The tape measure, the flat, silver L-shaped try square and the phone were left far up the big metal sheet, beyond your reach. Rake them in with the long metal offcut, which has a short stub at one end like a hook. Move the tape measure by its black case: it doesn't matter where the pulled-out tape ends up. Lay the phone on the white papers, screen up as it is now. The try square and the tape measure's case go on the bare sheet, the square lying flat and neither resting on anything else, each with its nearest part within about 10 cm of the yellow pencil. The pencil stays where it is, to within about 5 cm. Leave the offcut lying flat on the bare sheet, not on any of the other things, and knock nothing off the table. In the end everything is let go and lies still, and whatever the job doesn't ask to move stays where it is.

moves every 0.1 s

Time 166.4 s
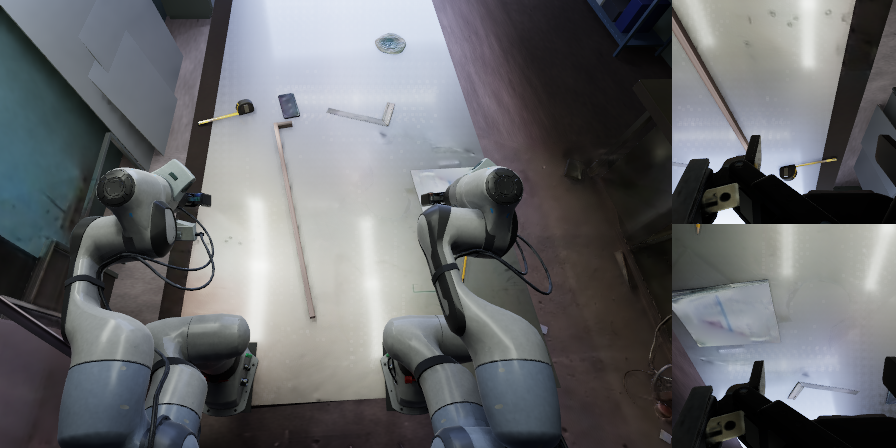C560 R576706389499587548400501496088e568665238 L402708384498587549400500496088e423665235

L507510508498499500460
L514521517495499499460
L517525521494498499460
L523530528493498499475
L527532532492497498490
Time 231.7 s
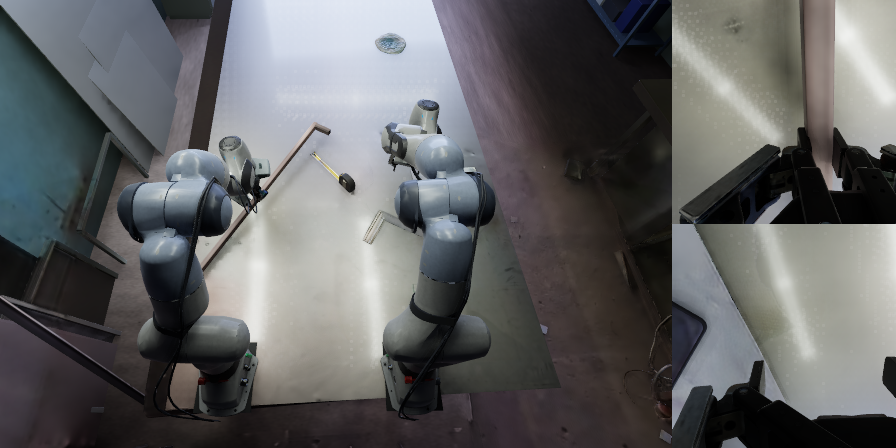C560 R569782471498600500402498522088e563669361 L426792446505599510416499555020e420656346

R464491487500478497500 L498516530499485499490
R463491487500478497500 L498517531499485499490
R462491488500477497500 L497517531500485498490
R465491488500478497500 L496518530500485498490
R463491489500478497500 L496521527499486498490
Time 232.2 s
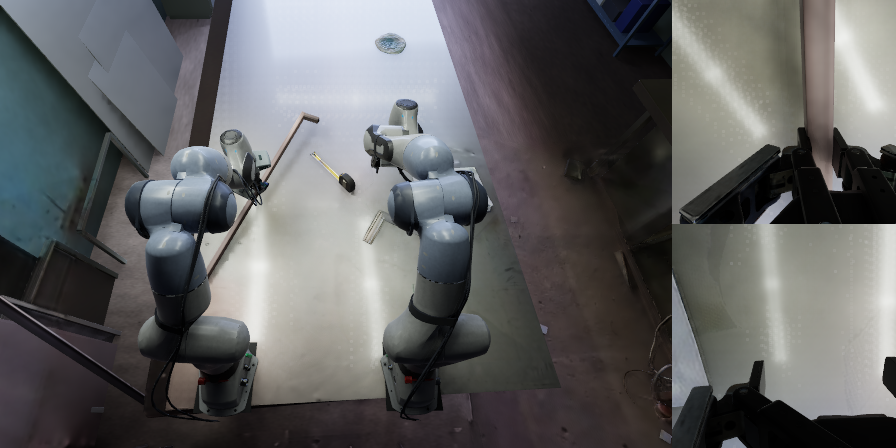C560 R552782470498600500400498497088e558668361 L425792453504599512410499543020e421660350

R462490490500477497500 L497525524499488499490
R466490491500479497500 L498526522499489499490
R464489493500478497500 L500527518499491499490
R463489494500477497500 L501527514499493499490
R466489495500478497500 L501526512499494499490
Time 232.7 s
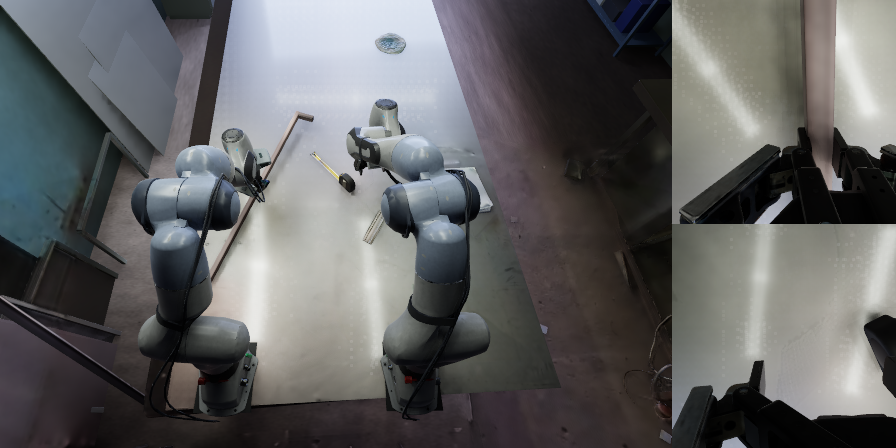C560 R535781469497600500404497474088e554668360 L425795456504599511408499539020e422663353

R464491496500478497500 L500524511500494499490
R466492496499479497500 L500522511500494499490
R469494497499480496500 L500521511500494499490
R479496499499484496500 L500520511500494499490
R484498500499486496500 L500520511500494499490
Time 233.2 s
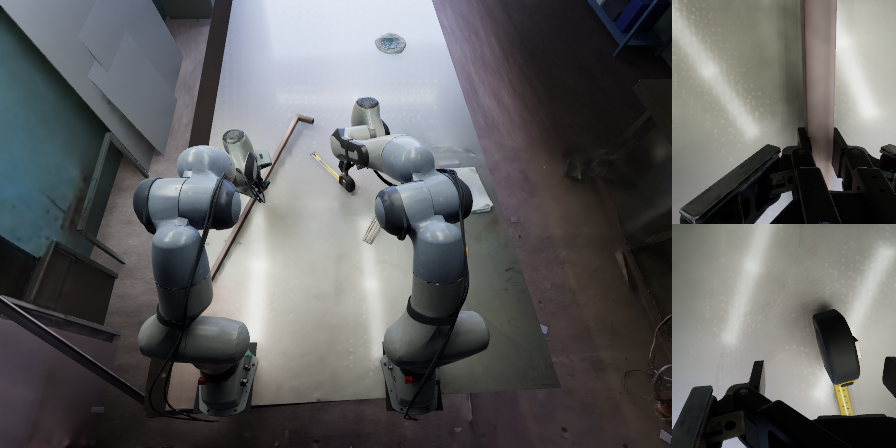C560 R521779469497600501411498454088e551669360 L425796456504599511408499538020e422664354

R488499501499487496500 L500520511501494499490
R489499501499488496500 L500520510501494499490
R490498501499489497500 L500519510501494499490
R492498500499491497500 L500519511501494499490
R494497500499491496500 L500519511501494499490
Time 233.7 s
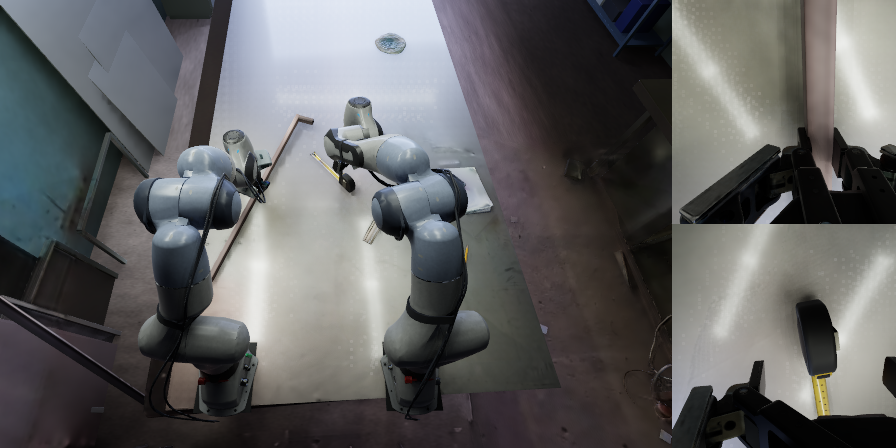C560 R515779469497600501415498447088e549670361 L425797456503599510408499538020e422664354

R495497500499492496500 L500519511501494499490
R495497500499492496500 L500519510501495499490
R495497500499492496500 L500516507
R498498500499493497500 L500510504
R501498500499494497500 L500503502
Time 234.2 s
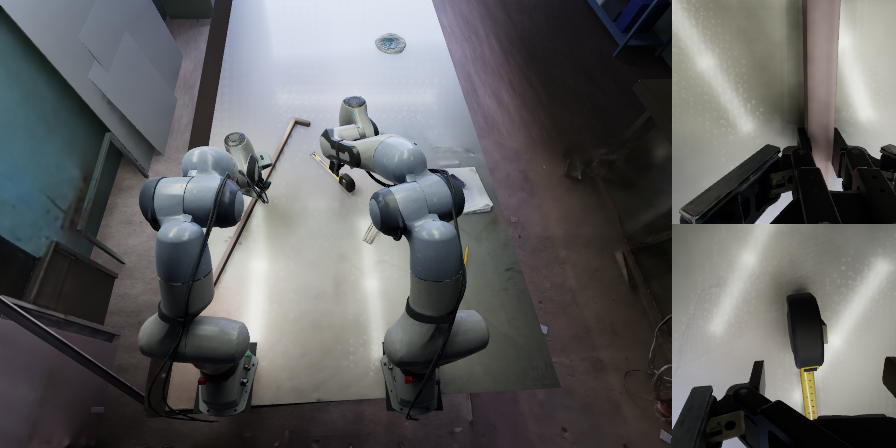C560 R512779469497600501418498442088e548671362 L425801459504599512406500533020e422668357

R504498500499495497500
R505498500499496496500 L500502497
R505497500499496496500 L500502497
R505497500499496496500 L500502497
R503498500499497498500 L500502497
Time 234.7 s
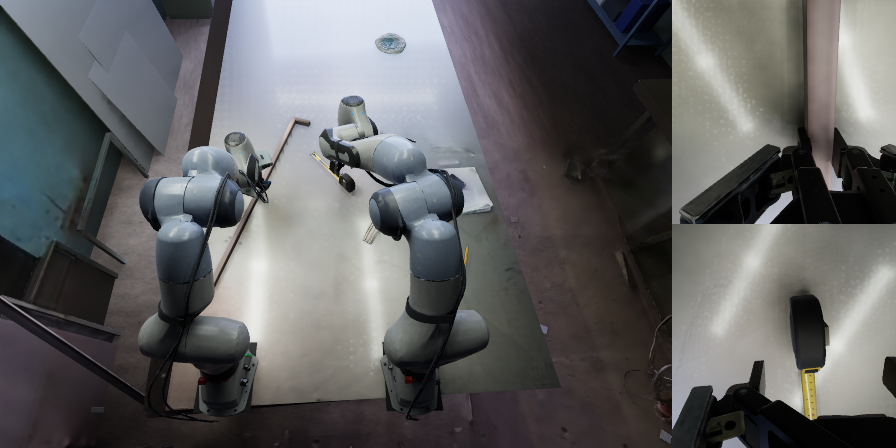C560 R512779469500600500420500440088e548672362 L425801460504599512406500533020e422668358

R502499500 L500502497
R503500500 L500502497
R502500500 L500502497
L500502497
L500502497
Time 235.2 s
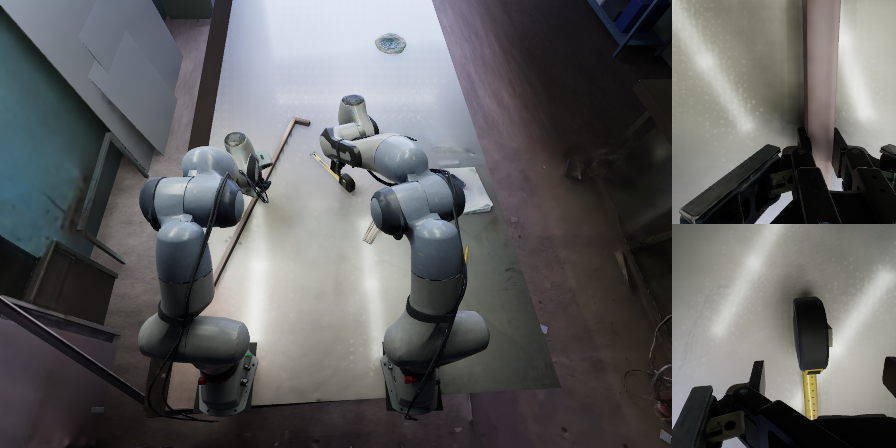C560 R513778469500600499421499439088e549672362 L425801460504599512406500533020e422668358

L500502497
L500502497
L500502497
L500502497
L500502497
R502515499501497500480 L500502497
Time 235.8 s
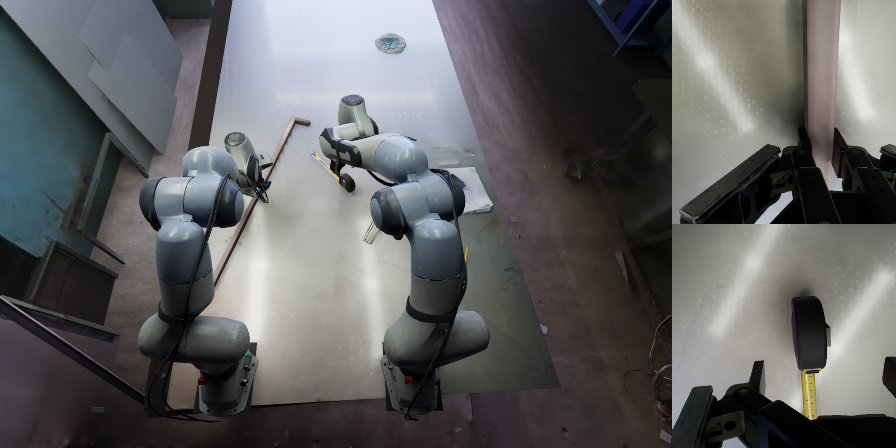C560 R513779469500600499421499439088e549672363 L425801460504599512406500533020e422668358

R502527498501494500480 L500502497
R502529498501494500480 L500502497
R502532499501496500495 L500501497
R501529500502497500500 L500502497
R501525500 L500502497
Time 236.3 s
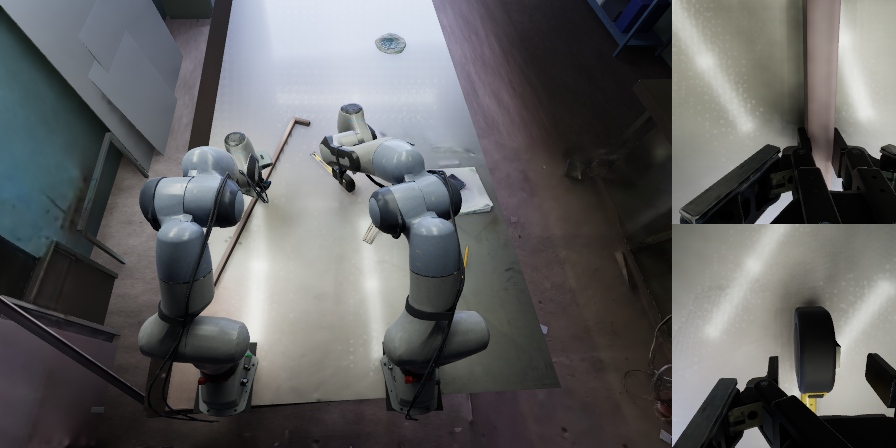C560 R513788468501600498425499434068e548676365 L425801460504599512406500533020e422668358

R501517501 L500502497
R501513500 L500502497
R501511500 L500502497
R501511500 L500502497
R501512500 L500502497
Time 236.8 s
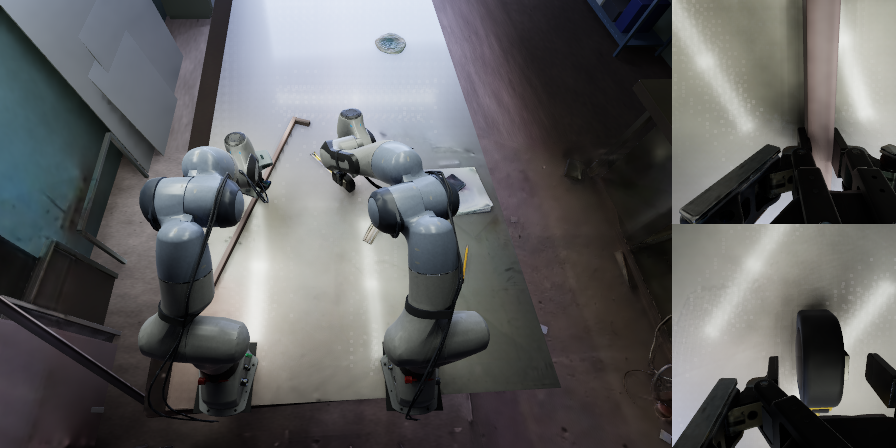C560 R513793468501600498425499434068e548678366 L425801460504599512406500533020e422668358

R501512500 L500502497
R501512500 L500502497
R501511500 L500502497
R501508500 L500502497
R501505500 L500501497
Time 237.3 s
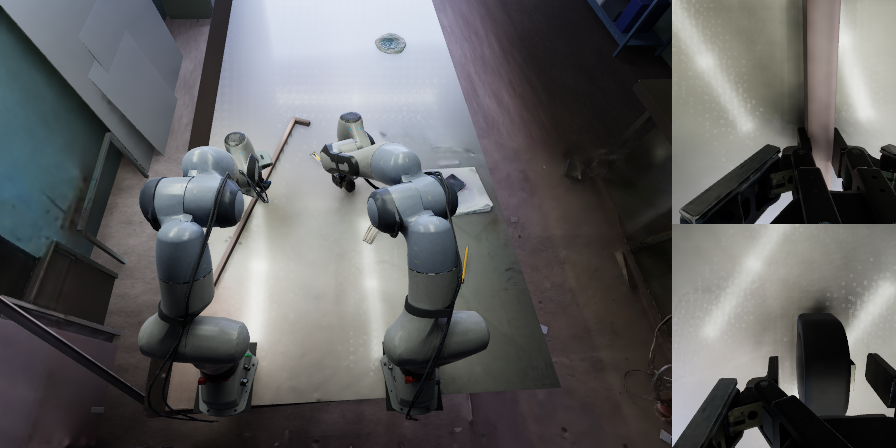C560 R513796468501600498425499434068e548679367 L425801460504599512406500533020e422668358

R501503501 L500501497
R502502501 L500502497
R502501500 L500502497
R503501498 L500501497
R503499498 L500502497
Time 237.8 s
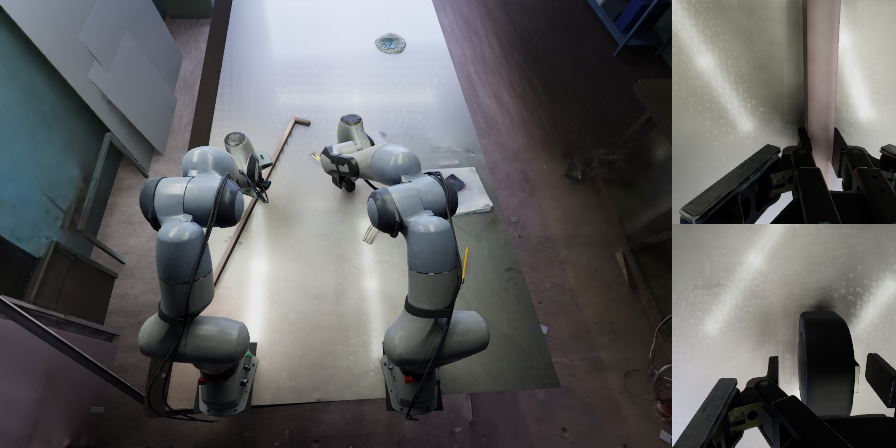C560 R513798469500600500425500434068e548680367 L425801460504599512406500533020e422668358

R502498498 L500502497
R502496498 L500502497
R501496498 L500501497
R501496498 L500502497
R500496498 L500502497
R500497498 L500502497
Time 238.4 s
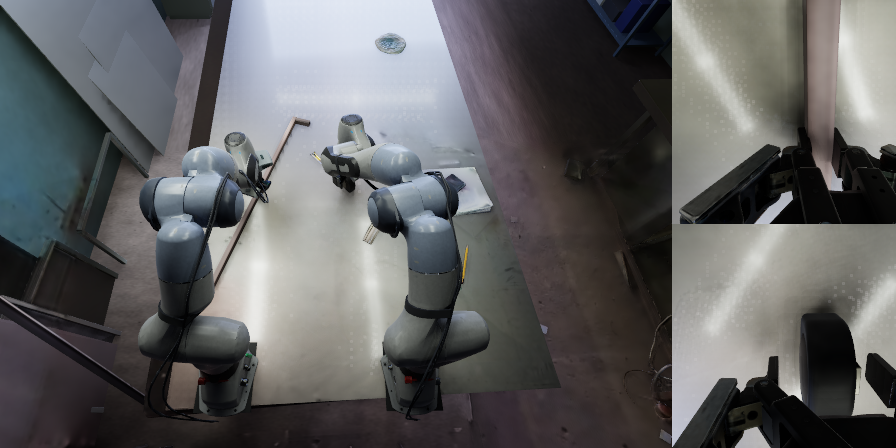C560 R513797469500600500425500434068e548679367 L425801460504599512406500533020e422668358

L500502497
L500501497
L500501497
L500501497
L500502497
L500501497
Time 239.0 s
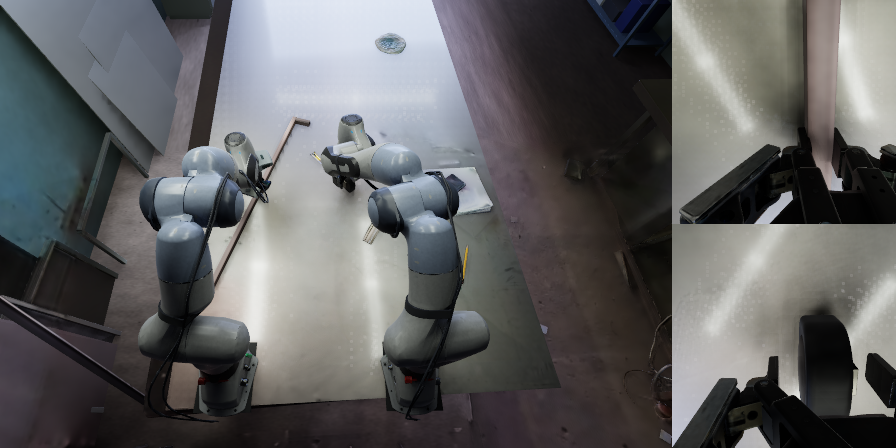C560 R514797468500600500425500434068e548678366 L425801460504599512406500533020e422668358

R500501501499500500460 L500501497499501500530
R500501501499500500460 L500502497499501500530
R500501501499500500460 L500502497499501500530
R500501501499500500460 L500501497499501500522
R499501501499500500464 L499499498500501500510
